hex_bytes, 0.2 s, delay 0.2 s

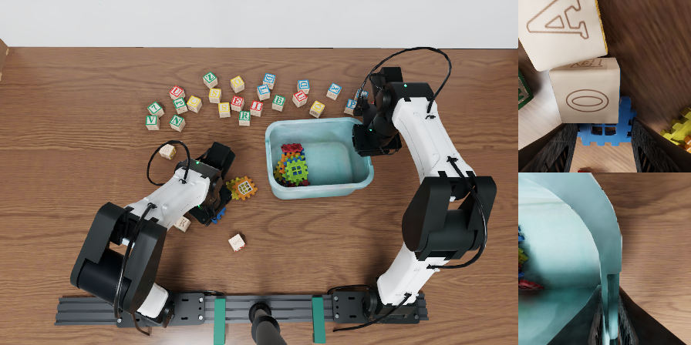R 278 790 346, -1 100 -2, 100 1 7, 13. L -107 879 220, -1 100 -2, 63 2 77, 49. Camera 893, 2 94 35, 100 -2 0

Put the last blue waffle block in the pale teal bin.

800800800800800800F1678D9105A573785A9CCA01
